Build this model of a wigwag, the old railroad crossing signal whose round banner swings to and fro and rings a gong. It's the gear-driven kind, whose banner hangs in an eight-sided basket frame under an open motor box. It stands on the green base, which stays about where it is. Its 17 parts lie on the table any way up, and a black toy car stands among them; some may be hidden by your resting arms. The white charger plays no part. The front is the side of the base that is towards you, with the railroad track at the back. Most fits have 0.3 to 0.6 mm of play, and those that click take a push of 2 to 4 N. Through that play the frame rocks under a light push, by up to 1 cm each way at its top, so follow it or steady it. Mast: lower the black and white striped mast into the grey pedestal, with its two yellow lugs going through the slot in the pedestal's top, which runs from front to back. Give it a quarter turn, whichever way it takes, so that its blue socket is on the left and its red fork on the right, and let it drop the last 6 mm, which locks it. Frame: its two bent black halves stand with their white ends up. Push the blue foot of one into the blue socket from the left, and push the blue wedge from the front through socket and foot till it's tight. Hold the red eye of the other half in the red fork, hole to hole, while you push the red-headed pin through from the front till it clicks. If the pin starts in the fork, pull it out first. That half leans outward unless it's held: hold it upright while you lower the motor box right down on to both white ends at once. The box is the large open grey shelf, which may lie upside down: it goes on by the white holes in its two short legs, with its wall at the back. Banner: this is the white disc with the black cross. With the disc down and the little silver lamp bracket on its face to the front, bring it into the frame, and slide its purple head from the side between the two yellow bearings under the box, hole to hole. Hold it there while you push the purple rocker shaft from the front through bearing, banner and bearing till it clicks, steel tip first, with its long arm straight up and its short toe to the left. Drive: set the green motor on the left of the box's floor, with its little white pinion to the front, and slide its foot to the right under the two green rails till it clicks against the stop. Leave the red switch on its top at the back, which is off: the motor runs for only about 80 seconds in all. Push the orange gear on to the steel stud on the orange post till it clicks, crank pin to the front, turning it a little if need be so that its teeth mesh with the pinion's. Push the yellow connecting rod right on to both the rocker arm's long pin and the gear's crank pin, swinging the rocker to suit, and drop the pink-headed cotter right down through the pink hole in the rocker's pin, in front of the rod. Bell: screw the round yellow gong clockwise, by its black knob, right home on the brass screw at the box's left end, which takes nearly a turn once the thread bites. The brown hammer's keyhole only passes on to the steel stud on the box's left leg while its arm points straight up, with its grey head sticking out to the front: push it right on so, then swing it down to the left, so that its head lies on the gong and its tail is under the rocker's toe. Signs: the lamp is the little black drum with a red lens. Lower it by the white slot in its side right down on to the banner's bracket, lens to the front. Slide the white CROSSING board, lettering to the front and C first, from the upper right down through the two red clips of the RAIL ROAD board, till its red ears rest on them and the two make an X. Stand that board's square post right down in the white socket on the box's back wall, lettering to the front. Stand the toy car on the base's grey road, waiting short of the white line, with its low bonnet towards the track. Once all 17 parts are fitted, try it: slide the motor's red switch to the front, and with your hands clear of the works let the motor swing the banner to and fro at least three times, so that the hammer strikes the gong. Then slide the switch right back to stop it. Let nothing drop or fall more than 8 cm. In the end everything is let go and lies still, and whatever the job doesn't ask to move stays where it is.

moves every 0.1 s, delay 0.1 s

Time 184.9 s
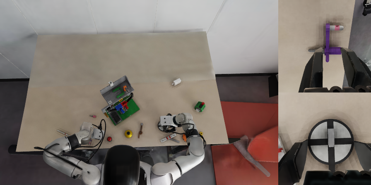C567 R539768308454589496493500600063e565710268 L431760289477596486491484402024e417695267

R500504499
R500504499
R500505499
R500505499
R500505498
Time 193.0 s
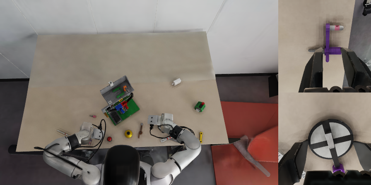C567 R539769308506600501516498599063e561706275 L431760289477596486491484402024e417695267

hold
hold
R500490501501499499490
R500480502502498499490
R498476507506495498490
R496479509509492498490
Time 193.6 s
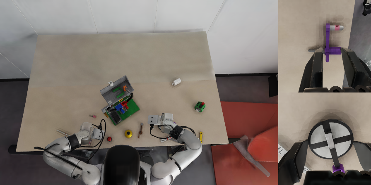C567 R539766308507600502515497599063e561704275 L431760289477596486491484402024e417695267

R495483513513488496490
R495485516516486495490
R492487518517484494490
R491487519518484494490
R490487519519483494490
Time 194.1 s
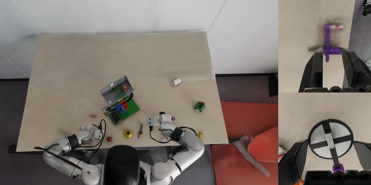C567 R537760314512596524494476597063e562701274 L431760289477596486491484402024e417695267

R490486519519483494490
R488485519519483494490
R487485518519484494490
R486485517519484495490
R485484516519484495490
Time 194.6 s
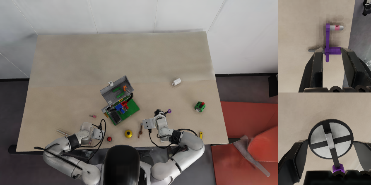C567 R534756320511587548471457585063e562700274 L431760289477596486491484402024e417695267

R483484515518483494490
R482483515519483494490
R480483514519483494490e498504502
R479484512519483495490
R478483511519483495490
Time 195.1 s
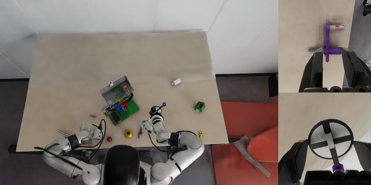C567 R527750326504570572446441560063e562700275 L431760289477596486491484402024e417695267

R477483509519483495490
R476484507518482494490
R475483506519482495490
R475484505519483495490
R474484503519483495490
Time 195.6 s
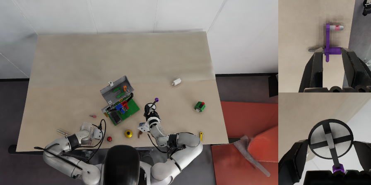C567 R518745330489550586430435529063e561702276 L431760289477596486491484402024e417695267

R474484502519483494490
R474484501519483494490
R473485499519483495490
R473486497519483495490
R473487495520483495490
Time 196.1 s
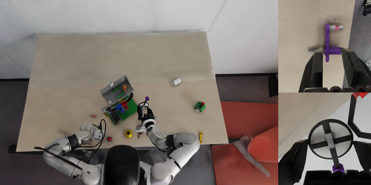C567 R508740331471530591421439495063e558704278 L431760289477596486491484402024e417695267

R473488493519483495490
R475490492518484496490
R479492492515486496490e497509500
R482494492513488497490e498508500
R487494495509492498490
